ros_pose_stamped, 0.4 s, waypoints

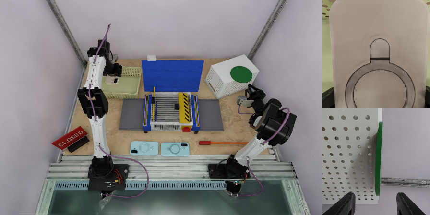R 409 -446 144, 98 20 -6, 6 2 100, 38. L 529 320 132, 29 -2 -96, -8 -100 0, 75. Camera -166 25 949, 50 1 -87, 0 -100 -1
right_pose: {position: {x: 0.4093, y: -0.4463, z: 0.1442}, orientation: {x: 0.458, y: 0.566, z: 0.527, w: 0.438}}
right_gripper: {position: 0.0384}
left_pose: {position: {x: 0.5288, y: 0.3199, z: 0.1322}, orientation: {x: 0.988, y: -0.040, z: 0.149, w: 0.005}}
left_gripper: {position: 0.0752}

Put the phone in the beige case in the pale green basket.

right_pose: {position: {x: 0.4390, y: -0.4431, z: 0.1466}, orientation: {x: 0.464, y: 0.562, z: 0.528, w: 0.436}}
left_pose: {position: {x: 0.5452, y: 0.3205, z: 0.0946}, orientation: {x: 0.982, y: -0.041, z: 0.183, w: 0.003}}
left_gripper: {position: 0.0640}
